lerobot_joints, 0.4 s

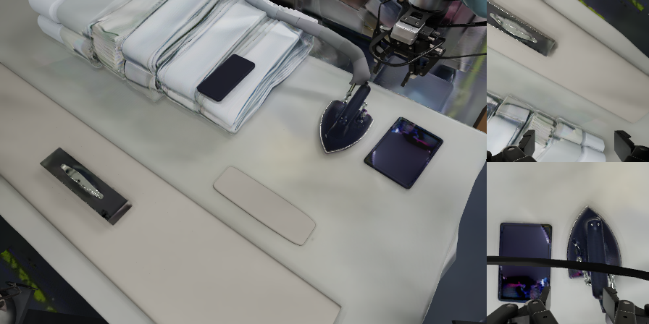R joints 95 -75 93 -107 -90 42, 562 -336 197, -1 0 -100, 60 80 -1, 62. L joints 72 -126 112 -104 -81 -15, 380 582 430, 49 1 -87, -1 100 1, 88. Camera 20 -53 686, 51 7 -85, 7 -100 -4
{"right_j1.pos": 95.1, "right_j2.pos": -75.3, "right_j3.pos": 93.3, "right_j4.pos": -107.3, "right_j5.pos": -90.2, "right_j6.pos": 42.1, "right_grip.pos": 71, "left_j1.pos": 72.2, "left_j2.pos": -125.8, "left_j3.pos": 111.7, "left_j4.pos": -104.0, "left_j5.pos": -81.1, "left_j6.pos": -15.4, "left_grip.pos": 100}

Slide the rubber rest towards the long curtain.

{"right_j1.pos": 92.0, "right_j2.pos": -73.9, "right_j3.pos": 95.8, "right_j4.pos": -111.7, "right_j5.pos": -90.2, "right_j6.pos": 39.5, "right_grip.pos": 71, "left_j1.pos": 72.2, "left_j2.pos": -125.8, "left_j3.pos": 111.7, "left_j4.pos": -104.0, "left_j5.pos": -81.1, "left_j6.pos": -15.4, "left_grip.pos": 100}
